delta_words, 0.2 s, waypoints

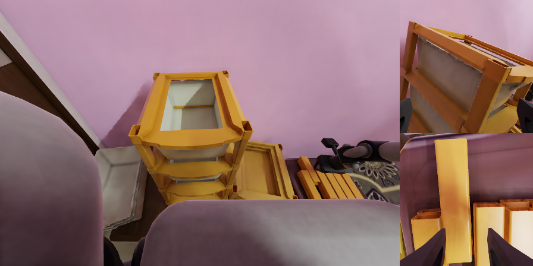R 538 580 328, 5 95 31, 99 -1 -11, 36. L -275 246 174, 66 -14 73, 68 -29 -67, 89. Base. Camera 721, -1 72 69, 100 1 0

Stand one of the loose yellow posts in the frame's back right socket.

R right 3 up 3 away 33 open 16 L right 0 tipaway 0 open 1
